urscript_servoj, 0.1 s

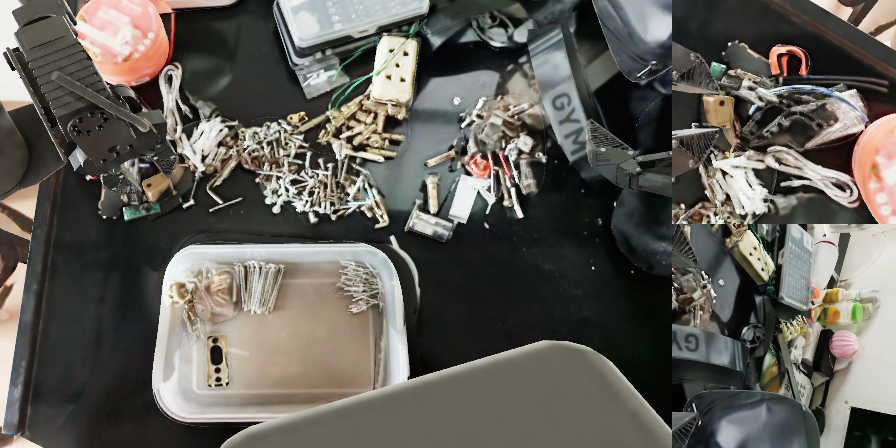R joints 25 -12 -32 -155 -4 72 41, 374 -330 157, 79 22 -58, 26 -97 -1, 108. L joints -72 50 -86 -101 160 20 79, 423 187 60, 0 0 -100, 34 -94 0, 33. Camera 142 21 802, 24 -5 -97, -19 -98 0
servoj([0.4326, -0.2008, -0.5524, -2.7134, -0.0702, 1.2549, 0.7218]) # right
rq_move(0) # right
servoj([-1.2573, 0.8770, -1.4988, -1.7570, 2.7912, 0.3409, 1.3842]) # left
rq_move(177) # left

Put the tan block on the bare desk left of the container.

servoj([-1.2958, 0.8799, -1.5555, -1.7632, 2.8031, 0.3242, 1.3571]) # left
rq_move(175) # left
